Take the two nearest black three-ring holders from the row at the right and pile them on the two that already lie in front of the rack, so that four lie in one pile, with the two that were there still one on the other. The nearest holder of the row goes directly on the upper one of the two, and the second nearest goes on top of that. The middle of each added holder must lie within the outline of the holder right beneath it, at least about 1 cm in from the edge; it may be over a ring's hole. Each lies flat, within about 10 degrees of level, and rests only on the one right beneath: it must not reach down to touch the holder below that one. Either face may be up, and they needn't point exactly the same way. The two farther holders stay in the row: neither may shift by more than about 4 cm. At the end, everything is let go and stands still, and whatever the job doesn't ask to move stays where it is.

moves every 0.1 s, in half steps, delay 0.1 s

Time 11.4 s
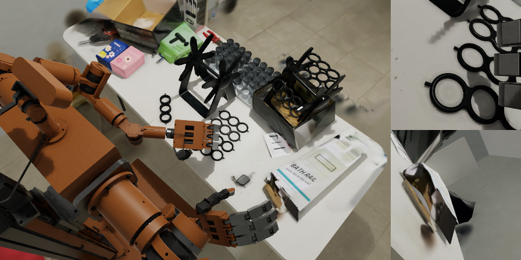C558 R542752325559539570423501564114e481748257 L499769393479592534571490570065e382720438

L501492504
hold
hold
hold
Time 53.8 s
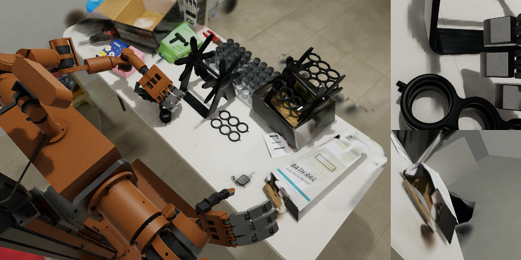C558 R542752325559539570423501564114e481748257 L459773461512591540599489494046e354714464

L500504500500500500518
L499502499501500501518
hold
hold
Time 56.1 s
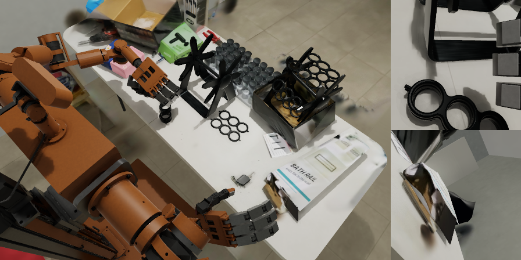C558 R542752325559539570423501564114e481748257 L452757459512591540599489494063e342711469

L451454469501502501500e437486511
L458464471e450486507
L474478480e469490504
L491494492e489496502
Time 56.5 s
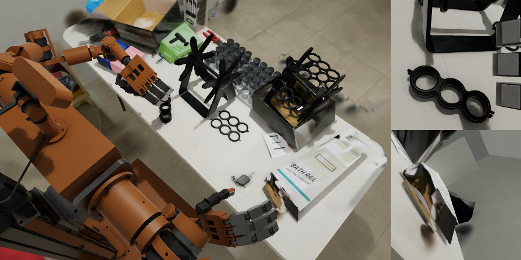C558 R542752325559539570423501564114e481748257 L443749452512591541599490493063e330708471

hold
hold
hold
hold
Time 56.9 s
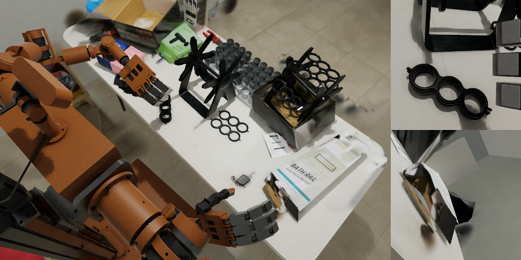C558 R542752325559539570423501564114e481748257 L443748452512591540599489493063e328708471

hold
hold
hold
hold
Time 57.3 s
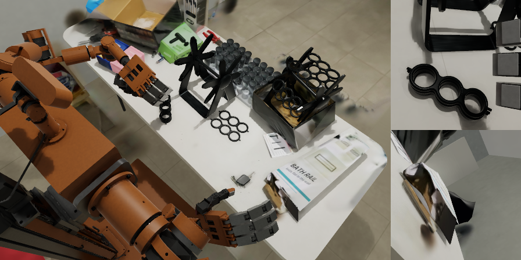C558 R542752325559539570423501564114e481748257 L443748452512591540599489493063e328708471

hold
hold
hold
hold
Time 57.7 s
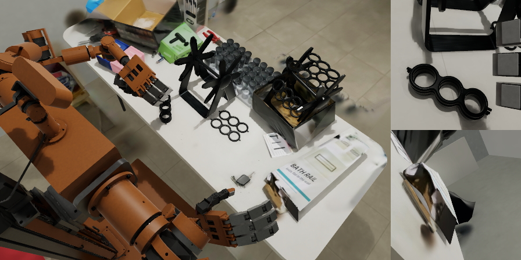C558 R542752325559539570423501564114e481748257 L443748452512591540599489493063e328708471

hold
hold
hold
hold
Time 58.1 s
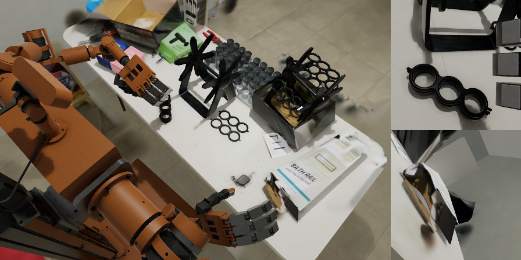C558 R542752325559539570423501564114e481748257 L443748452512591540599489493063e328708471

done
